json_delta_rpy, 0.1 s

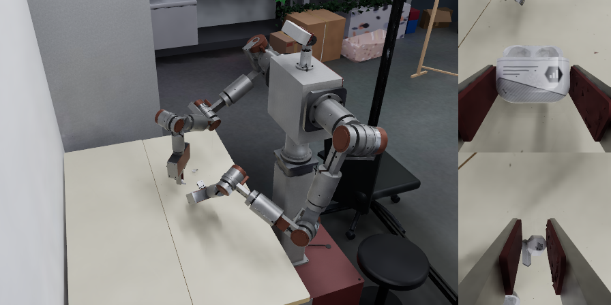R 501 -115 85, 1 -8 -100, -60 -80 6, 18. L 452 -2 73, 13 -75 -65, -98 -18 0, 53. Camera 827 1413 1290, -28 -78 -56, -94 34 0

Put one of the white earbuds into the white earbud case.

{"right": {"position": {"x": -2.9, "y": 8.2, "z": 0.6}, "rotation": {"roll": -0.8, "pitch": -0.7, "yaw": -5.6}, "grip": 0.18}, "left": {"grip": 0.15}}
